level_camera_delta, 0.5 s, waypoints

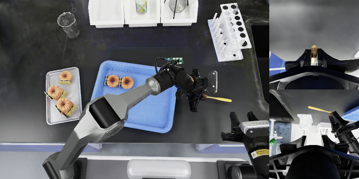R 295 681 167, -2 42 91, -100 6 -5, 37. L 211 791 280, 59 81 -3, 13 -5 99, 12. Camera 856, -6 93 36, 100 7 0

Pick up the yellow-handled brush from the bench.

R490501549476491494499 L465461543538498494488
